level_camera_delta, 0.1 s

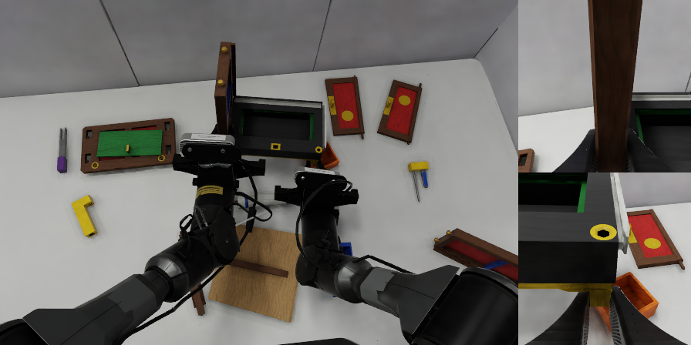R 105 674 284, 3 38 93, 100 3 -5, 14. L -57 588 308, 4 31 95, 100 4 -5, 16. Camera 760, 0 93 37, 100 -1 0

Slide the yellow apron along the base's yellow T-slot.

R500497500500502501486 L506501497499502499484
